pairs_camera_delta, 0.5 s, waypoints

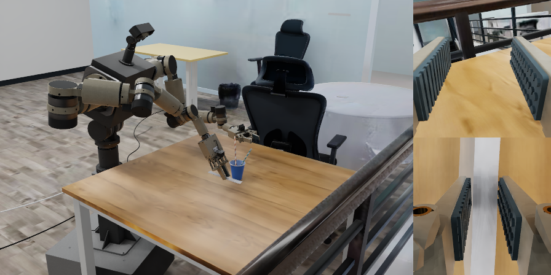R 80 163 1887, 45 88 14, -62 42 -66, 17. L 227 9 2103, 45 23 -86, -87 31 -38, 40. Camera 869, 0 -94 -34

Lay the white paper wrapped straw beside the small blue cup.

R: position x=-1 y=+37 z=+30 rotation rx=+0.4 ry=+0.1 rz=+0.5 grip=-3 | L: position x=+0 y=+0 z=+0 rotation rx=-0.1 ry=+0.0 rz=+0.0 grip=+1
